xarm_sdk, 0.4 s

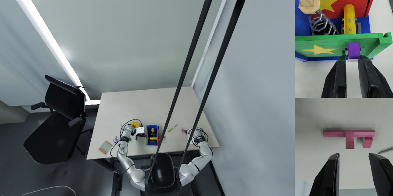R 351 -313 70, 47 -7 -88, 16 99 0, 29. L 334 84 106, -8 -70 -71, -99 14 -3, 11. Camera -77 75 1094, 65 -4 -76, -9 -100 -2
right.set_servo_cartesian([350.7, -313.3, 69.8, 179.7, 28.6, 170.7])
right.set_gripper_position(303)
left.set_servo_cartesian([334.3, 83.8, 106.0, -177.7, -44.7, -99.5])
left.set_gripper_position(117)

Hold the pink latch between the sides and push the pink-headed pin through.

right.set_servo_cartesian([364.6, -318.4, 41.9, 179.6, 28.7, 170.1])
right.set_gripper_position(295)
left.set_servo_cartesian([333.7, 78.0, 100.4, -177.2, -45.1, -100.4])
left.set_gripper_position(0)
